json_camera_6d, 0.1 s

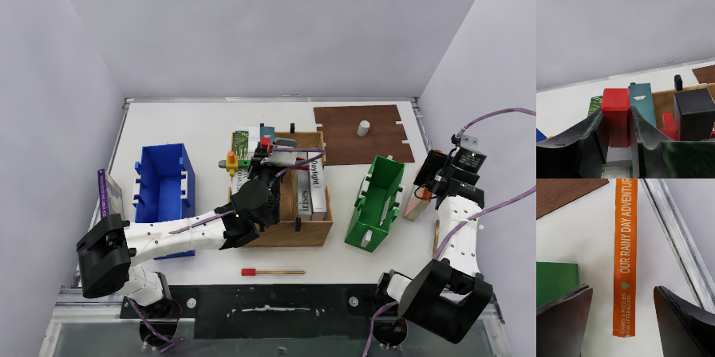R 465 6 902, 33 -26 91, 91 36 -22, 56. L -9 -76 767, 2 -91 41, 98 11 19, 20. Camera 944, 0 -51 -86
{"right": {"position": [0.465, 0.006, 0.902], "rotation": [0.269, -0.898, -0.350, 0.906, 0.358, -0.224], "gripper": 0.056}, "left": {"position": [-0.009, -0.076, 0.767], "rotation": [0.220, -0.399, -0.890, 0.975, 0.105, 0.194], "gripper": 0.020}}

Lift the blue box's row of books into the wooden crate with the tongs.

{"right": {"position": [0.465, 0.005, 0.902], "rotation": [0.268, -0.897, -0.351, 0.906, 0.358, -0.224], "gripper": 0.056}, "left": {"position": [-0.011, -0.074, 0.780], "rotation": [0.196, -0.387, -0.901, 0.981, 0.091, 0.174], "gripper": 0.000}}
